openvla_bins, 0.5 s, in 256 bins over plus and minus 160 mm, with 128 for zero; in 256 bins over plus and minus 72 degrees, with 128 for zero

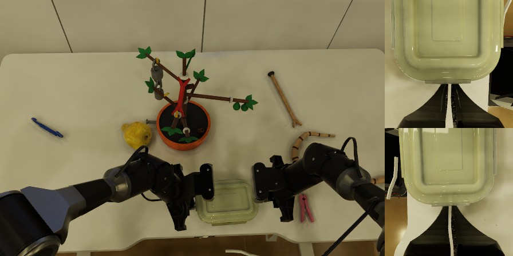R 167 162 830, -35 46 82, -6 -88 47, 3. L -7 181 832, 30 46 83, 7 86 -50, 4. Camera 855, 3 -50 -86

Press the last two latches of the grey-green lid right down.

128 127 128 129 128 126 6 127 129 129 127 127 129 9
